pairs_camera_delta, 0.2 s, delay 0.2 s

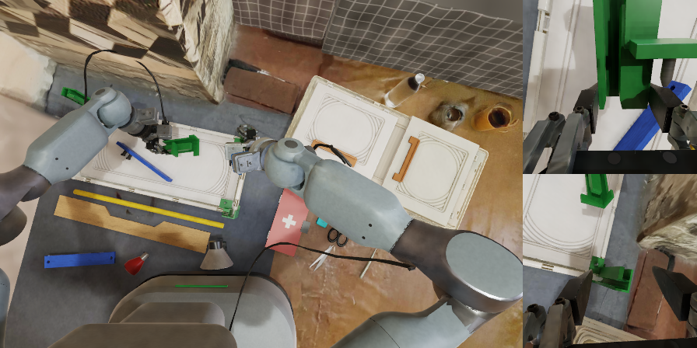R -66 -98 858, -40 -27 88, -8 -94 -32, 63. L -338 -97 1054, 21 27 94, 6 96 -29, 45. Camera 1137, -2 -9 -100

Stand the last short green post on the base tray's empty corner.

R: position x=-13 y=+25 z=+0 rotation rx=+6.2 ry=+1.9 rz=-5.3 grip=+1 | L: position x=+46 y=+26 z=-16 rotation rx=-5.9 ry=+5.5 rz=-1.7 grip=-45
